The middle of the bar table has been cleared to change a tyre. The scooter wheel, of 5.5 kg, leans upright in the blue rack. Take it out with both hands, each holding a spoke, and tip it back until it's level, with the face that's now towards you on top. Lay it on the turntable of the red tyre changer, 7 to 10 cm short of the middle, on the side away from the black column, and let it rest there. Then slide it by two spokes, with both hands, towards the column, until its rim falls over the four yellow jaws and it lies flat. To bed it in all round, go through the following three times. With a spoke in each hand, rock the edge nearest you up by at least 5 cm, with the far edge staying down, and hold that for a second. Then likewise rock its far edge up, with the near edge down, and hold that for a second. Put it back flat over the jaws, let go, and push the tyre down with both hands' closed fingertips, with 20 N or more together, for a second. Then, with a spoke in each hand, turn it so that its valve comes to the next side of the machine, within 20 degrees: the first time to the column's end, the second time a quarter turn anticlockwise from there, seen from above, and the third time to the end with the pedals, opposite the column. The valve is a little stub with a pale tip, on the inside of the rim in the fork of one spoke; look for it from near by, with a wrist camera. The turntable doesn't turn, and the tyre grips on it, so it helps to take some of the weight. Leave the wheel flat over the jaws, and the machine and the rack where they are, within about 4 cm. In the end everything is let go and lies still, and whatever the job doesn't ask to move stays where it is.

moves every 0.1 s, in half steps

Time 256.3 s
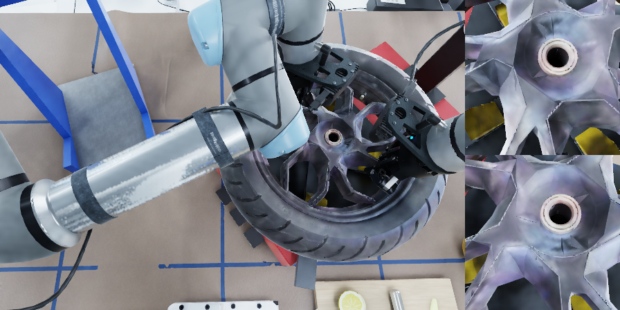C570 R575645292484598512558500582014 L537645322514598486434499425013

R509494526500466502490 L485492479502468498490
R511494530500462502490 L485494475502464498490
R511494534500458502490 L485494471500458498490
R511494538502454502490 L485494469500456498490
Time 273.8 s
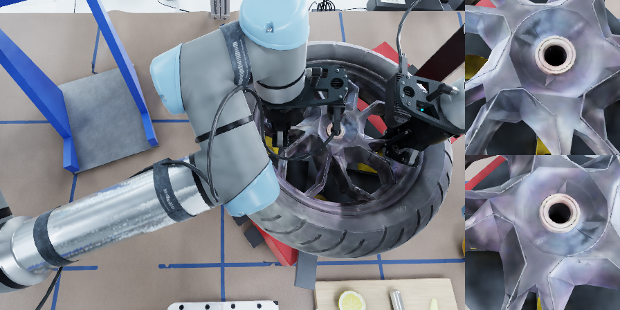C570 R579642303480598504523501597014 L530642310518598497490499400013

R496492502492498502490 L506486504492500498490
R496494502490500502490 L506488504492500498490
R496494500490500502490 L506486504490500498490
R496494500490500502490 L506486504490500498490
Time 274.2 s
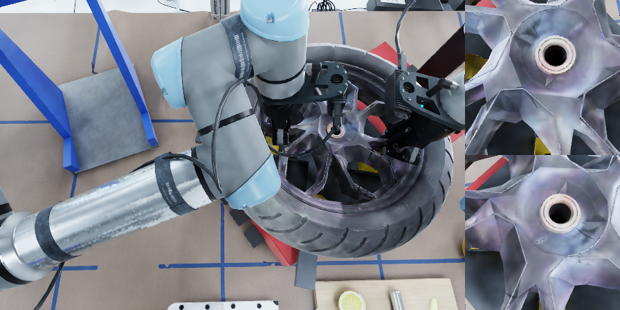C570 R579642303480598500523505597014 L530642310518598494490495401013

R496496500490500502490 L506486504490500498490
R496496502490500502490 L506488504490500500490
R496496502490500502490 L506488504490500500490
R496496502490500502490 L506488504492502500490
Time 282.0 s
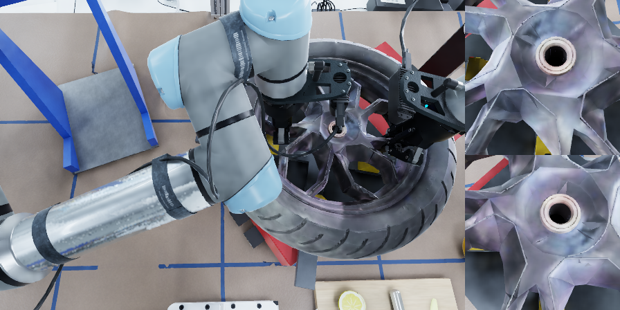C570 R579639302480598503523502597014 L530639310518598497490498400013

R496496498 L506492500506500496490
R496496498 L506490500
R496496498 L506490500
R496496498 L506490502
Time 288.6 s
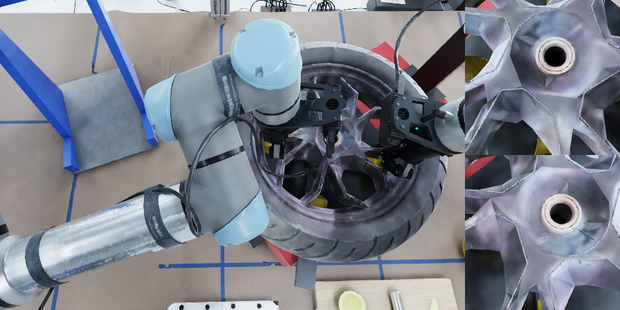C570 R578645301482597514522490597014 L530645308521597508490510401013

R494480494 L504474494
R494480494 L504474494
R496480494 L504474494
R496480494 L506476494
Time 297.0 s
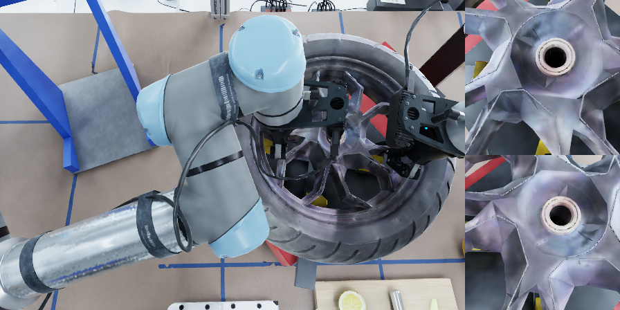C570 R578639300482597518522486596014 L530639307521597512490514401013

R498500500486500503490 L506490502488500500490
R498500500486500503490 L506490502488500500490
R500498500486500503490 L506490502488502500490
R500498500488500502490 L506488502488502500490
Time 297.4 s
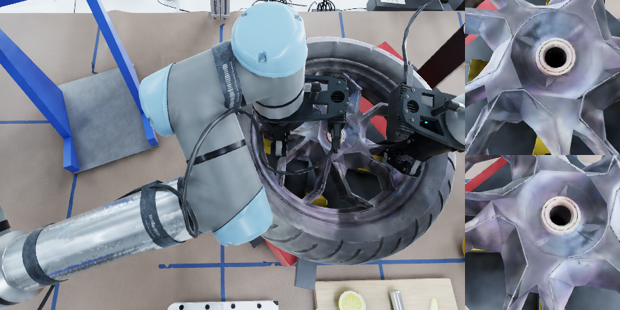C570 R578639300481597513522491597014 L530639307520598506490508401013

R498498500490500502490 L506488502490502498490
R498498500492500502490 L506488502492500498490
R498500502494500502490 L506490502
L506490502
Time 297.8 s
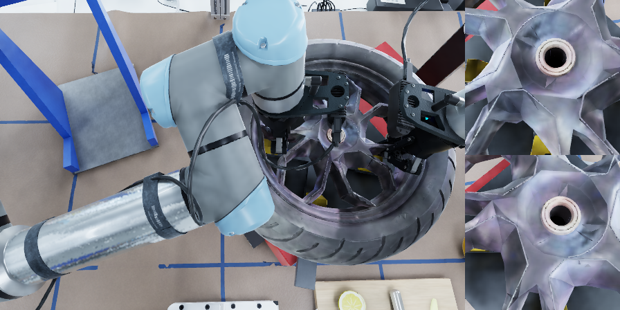C570 R578639300481598510522495597014 L530639307520598503490505401013

L506490502
L506490502
L506490502
L506490502
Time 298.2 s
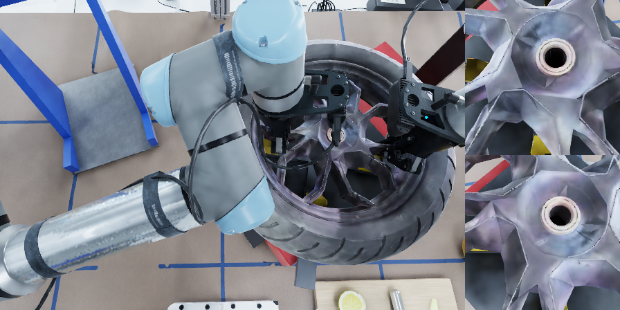C570 R578639300480598509522496597014 L530639307520598502490504401013

L506490502
L506490502
L506490502
L506490502
L506490502
L506490502
L506490502
L506490502
L506490502
R500500502 L506490504
R500502502 L506492504
R500504504 L506494506
R500508506 L508498508
R502512506 L508502508
R502516506 L508506508
R502520506 L508510508
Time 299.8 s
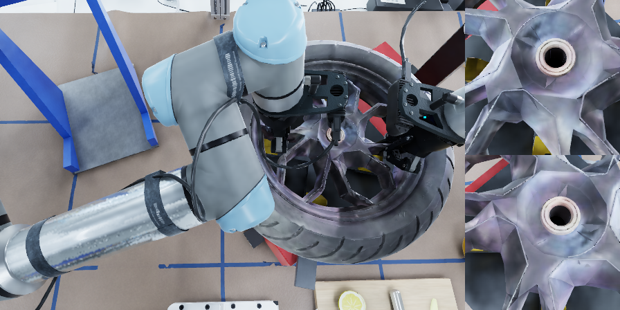C570 R578640300480598509522496597014 L530640308520598502490504401013

R500516504 L508506506
R500518504 L506508506
R500518502 L506510504
R500518502 L506510504
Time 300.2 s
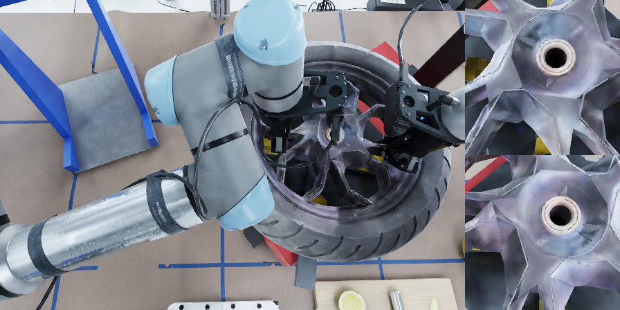C570 R578642301480598509522496597014 L530642308520598502490504401013

R500518500 L506512502
R498518500 L506512502
R498518500 L504512500
R498516500 L504510500
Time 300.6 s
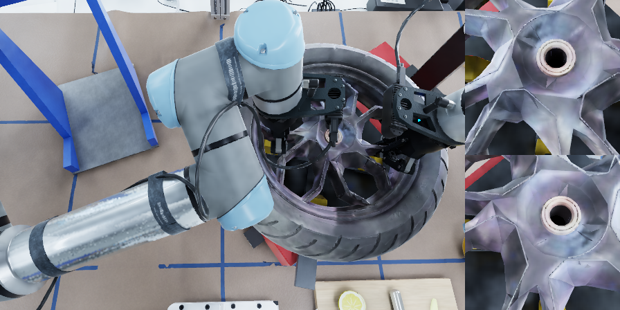C570 R578644301480598509522496597014 L530644309520598502490504401013

R498514500 L504508500
R498512500 L504508500
R498512500 L506506500
R500510500 L506506500
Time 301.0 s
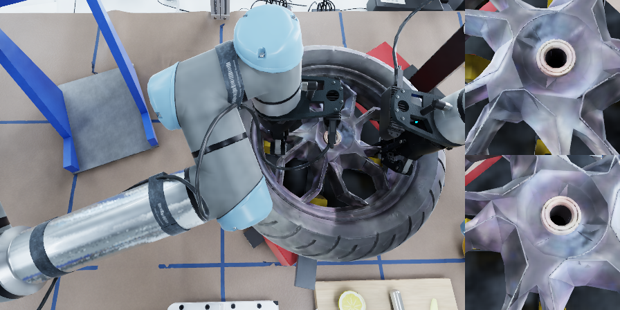C570 R578646301480598509522496597014 L530645309520598502490504401013

R500510500 L506506500
R498508500 L504504500
R498508500 L504502500
R498508500 L504502500
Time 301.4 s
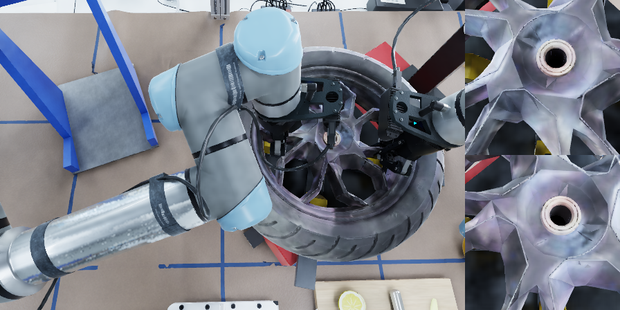C570 R578646301480598509522496597014 L530646309520598502490504401013

R498508500 L504502500
R498508500 L504504500
R498506498 L506502500
R500506498 L506502500
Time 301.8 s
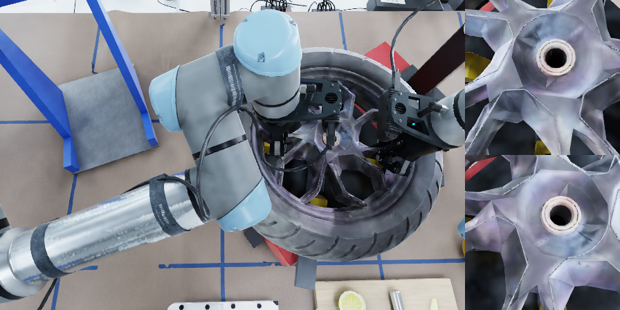C570 R578647301480598509522496597014 L530647309520598502490504401013

R500508498 L506502500
R498506500 L504502500
R498506500 L504502500
R498506500 L504502500
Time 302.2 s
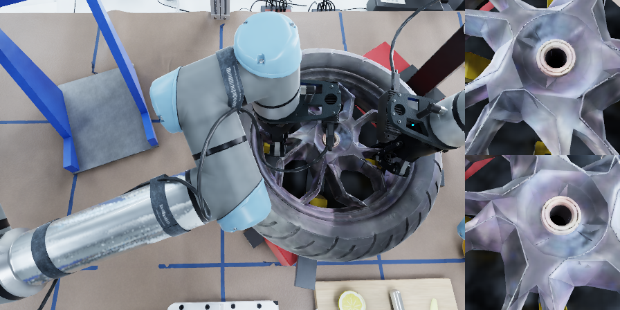C570 R578648301480598509522496597014 L530648309520598502490504401013

R498506500 L504500500
R498504500 L504500500
L504498500
L504496500
L504496500
L504496500
L504496500
L504496500
L504496500
L504496500
L504496500
L504496500
L504496500
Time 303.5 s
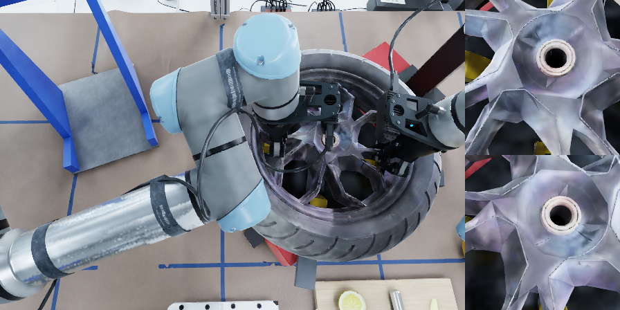C570 R578649301480598509522496597014 L530648309520598502490504401013

R498500500500500500516 L504496500500502500516
R498500500500500500516 L504496500500502500516
R498500500500500500516 L504496500500502500516
R500500500500500500516 L504496500500500500516
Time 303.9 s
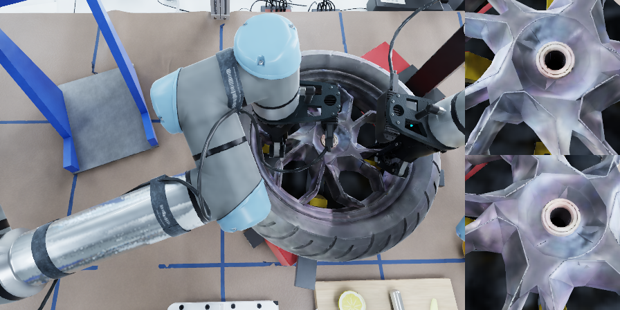C570 R578648301480598509522495597024 L531648309520598502490504401022

R502502500498500498512 L504494500500500500514
R506504498
R506504498
R504504498
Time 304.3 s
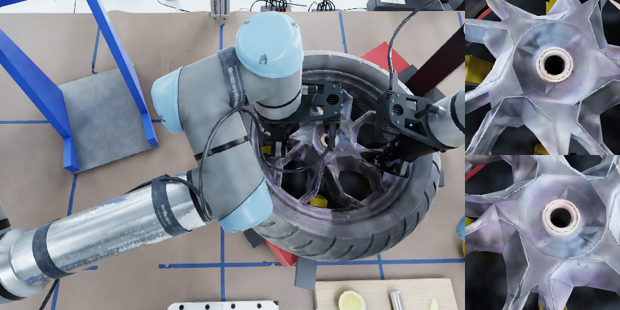C570 R578648301480598509522496597030 L531648308520598502490504401029

R502504500
hold
hold
hold
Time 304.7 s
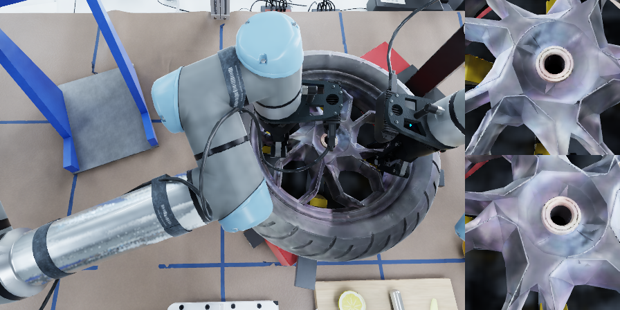C570 R578649301481598508522496597030 L531648308520598502490504401029

R500500500 L498502500
R500500500 L498504500
R502500500 L498506500
R502502498 L496506498
R504502498 L494508498
R504502498 L494510498
R504502498 L494508498
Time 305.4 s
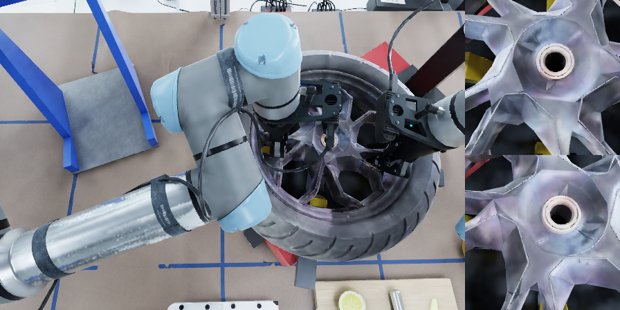C570 R578649301481598508522496597030 L530648309520598502490504401029

L496504498
L498504498
L498502498
L500502498
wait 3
R500488500 L498492498
R502478500 L496480498
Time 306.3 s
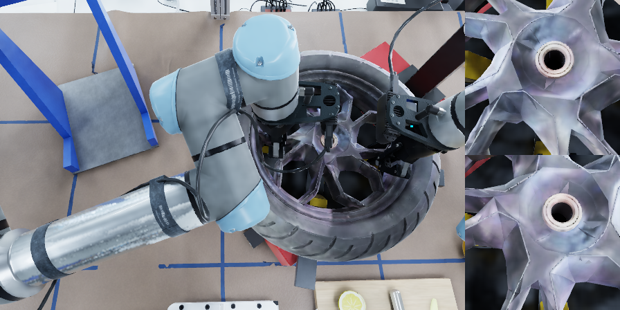C570 R579649301481598508522496597030 L530649308520598502490504401029

R506470500 L494472500
R508462500 L492464500
R508458500 L490460504
R510456500 L490456504
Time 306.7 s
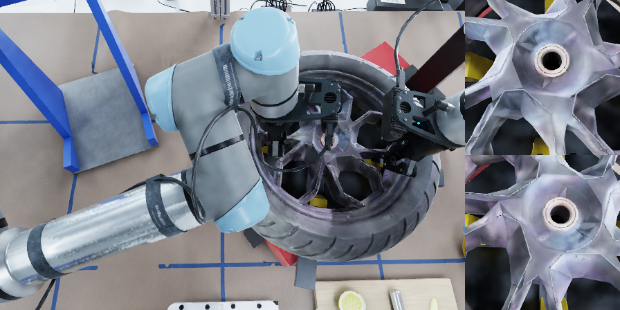C570 R579645301481598508522496597030 L529645308520598502490504401029

R510456500 L490454504
R510456500 L492452504
R510456500500500500471 L492452504500500498471
R510456500500500500471 L492452504500500498471
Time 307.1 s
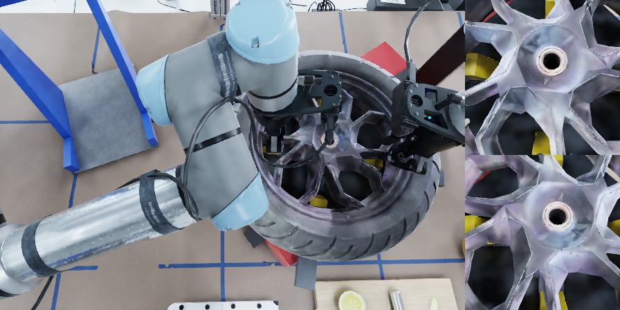C570 R580640300481598508522496597030 L528641308520598502490504401029

R512458496500502500471 L490454506500502500471
R514458494 L486456510500504500490
R518464489500506500483 L483462515500508502480
R522470487498508498500 L477466521500512502494
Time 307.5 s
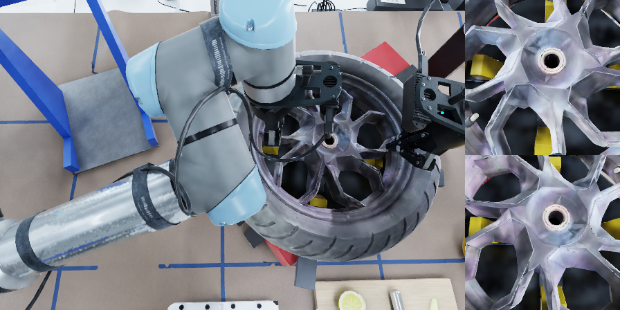C570 R582635300481598508523496597001 L526636309520598502488504401000

R525478483498512498500 L475472525498516502500
R527482481498514498500 L473478529498518504500
R527488479498514498500 L473484533498518504500
R525492477496514496500 L473488535498520504500
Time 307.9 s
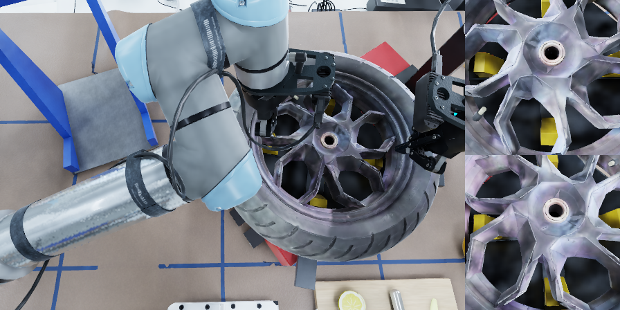C570 R585633297482598508528497596001 L523634312519598499481503402000

R525496477496514496500 L473492537500520504500
R525498475496514496500 L473494537500520504500
R523500475496514496500 L475494539500520504500
R523500473496514496500 L477494541498518504500
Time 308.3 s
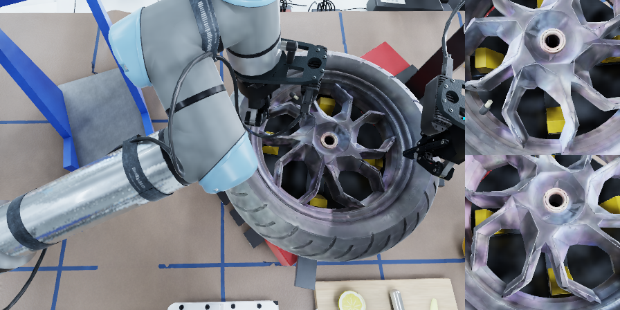C570 R588632294484598508533498594001 L520633316517598498473503404000

R521500473496514496500 L477494541498518504500
R521500473498514498500 L480494543498518504500
R521500471498514498500 L480496543500518504500
R519500473498514498500 L482496543500518504500
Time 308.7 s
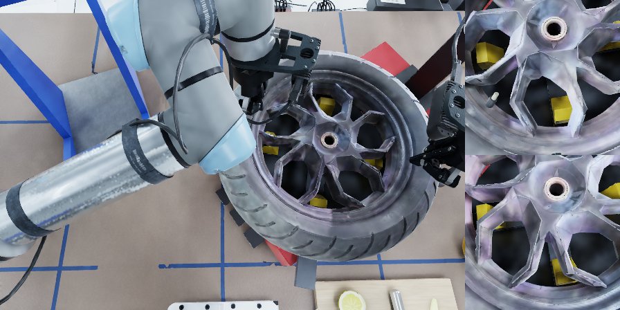C570 R590632291485599507539499592001 L517633321515599496465501406000

R513500478498510498500 L487496534500514504500
R513500480498510498500 L489496532500514504500
R511500480498508498500 L489496530500512504500
R513502482498508498500 L491496528500512502500
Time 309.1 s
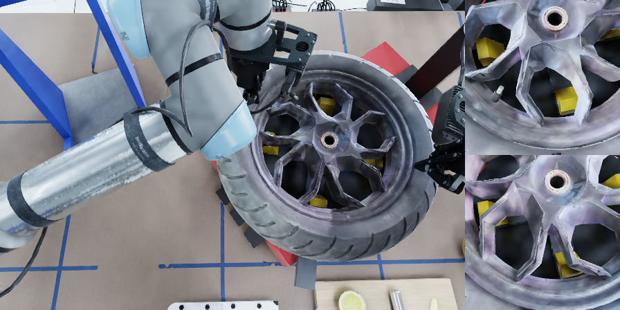C570 R592632289486599507542499591001 L515633324513599495460501408000

R513504482498508498500 L489500526500510502500
R513506484498508498500 L491502522500510502500
R513508484498506498500 L491504520500508502500
R511508486 L491504518500508502500
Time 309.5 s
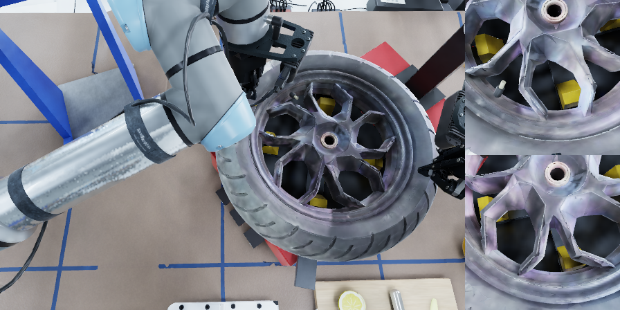C570 R593633286487599507545500589001 L514634327512599494456500410000

R512510490 L492506512
R510510492 L492506508
R510510496 L494508506
R508510496 L494508504
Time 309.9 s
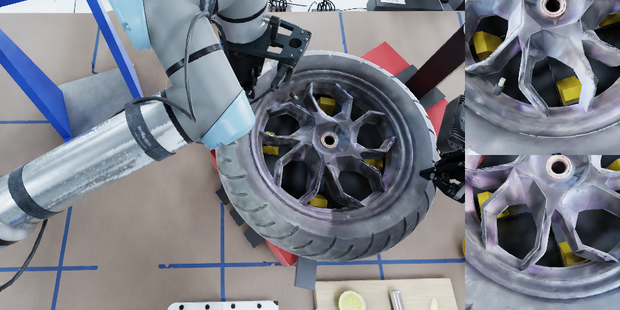C570 R594634285488599507546500589001 L514635328512599494454500411000

R508512498 L492510502
R508512498 L492512502
R506510498 L494510500
R506510498 L496508500
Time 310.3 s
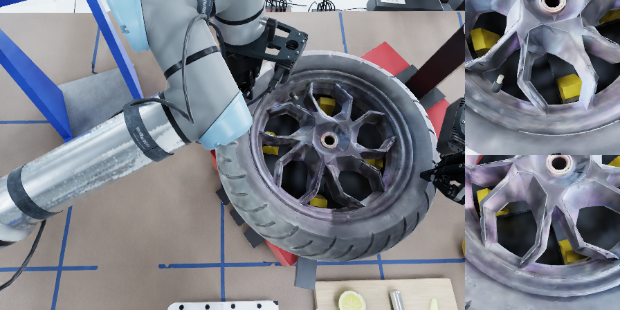C570 R595635285488599507546500589001 L513636328512599494454500411000

R506508500 L496508500
R506508500 L496508498
R506508500 L496510498
R506508500 L494510498
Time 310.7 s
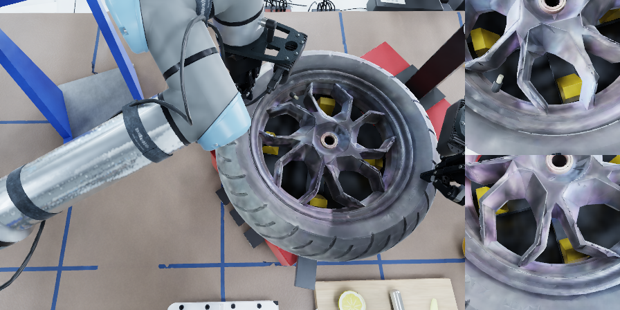C570 R595635285488599507546500589001 L513636328512599494454501411000

R506508500 L494512498
R506508500 L492512498
R506508498 L492514496
R506508498 L492516496
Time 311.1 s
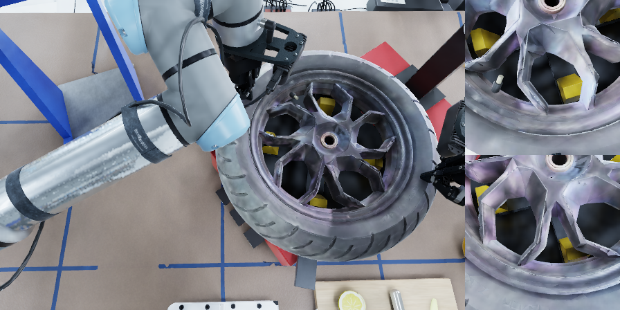C570 R596636285487599507546500589001 L513636328513599495454501411000

R506510498 L490516496
R508510498 L490518496
R508510498 L490516496
R508508498 L490516496
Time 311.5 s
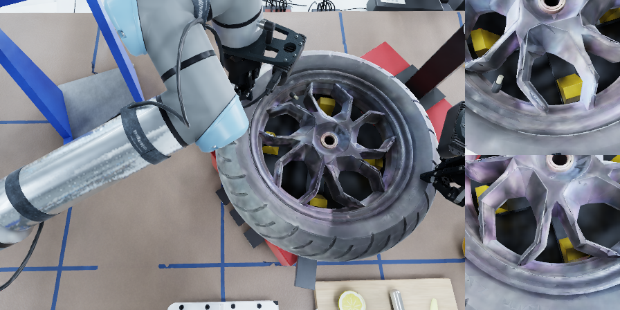C570 R596636285487599507545499589001 L513637328513599495453502412000

R508508498 L490516496
R506508498 L490516496
R506508500 L490516496
R506508500 L490516496
R506508500 L490516496
R506506500 L490516496
R506506500 L490516496
R506506500 L490516496
R506506500 L490516496
R506506500 L490516496
R506506500 L490516496
R506506500 L490516496
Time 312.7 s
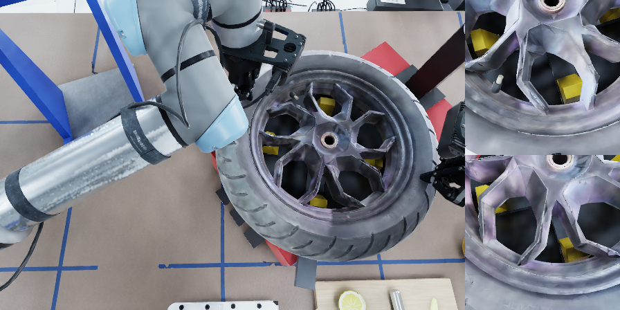C570 R596636284487599507545499589001 L513637328513599495453502412000

R506506500 L490516496
R506506500 L490516496
R506506500 L490516496
R506506500 L490516496
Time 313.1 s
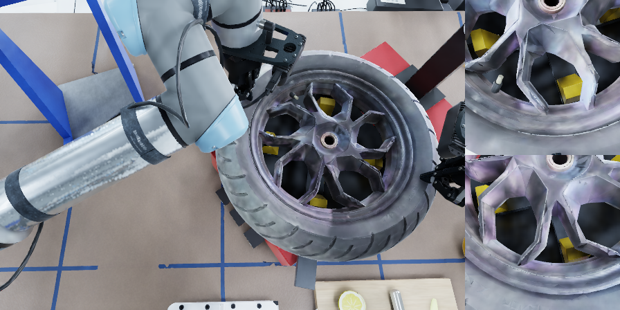C570 R596636284487599507545499589001 L513637328513599495453502412000

R506506500 L490516496
R506506500 L490516496
R506506500 L490516496
R506506500 L490516496
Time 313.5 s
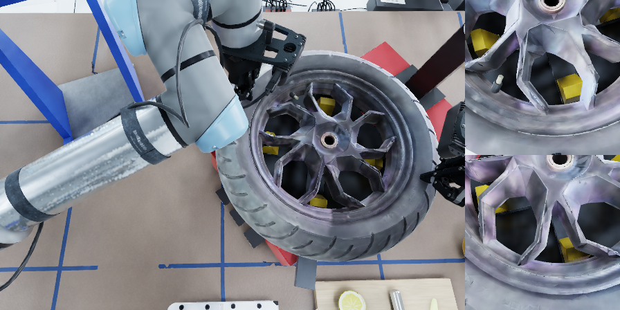C570 R596636284487599507545499589001 L513637328513599495453502412000

R506506500 L490516496
R502498502 L494506498
R496490504 L498496502
R490484506498502498529 L502488504496498502529
R486476508498502500529 L506478508498498502529
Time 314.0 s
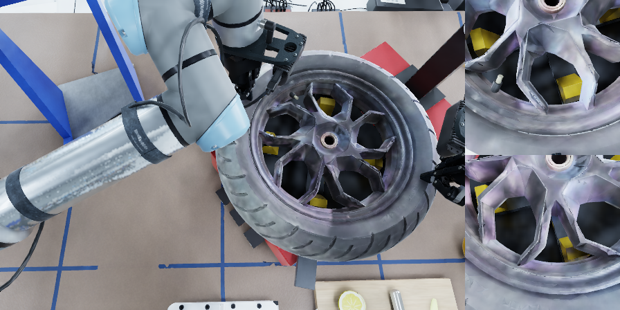C570 R596636285488599507546500589001 L513637328513599495454501411000

R478474509500504500529 L516474509498502502529
R472476507500504502529 L524472513498506500529
R470482505500508502517 L532478513498510500520
R466490503502510502500 L538482513498514498506
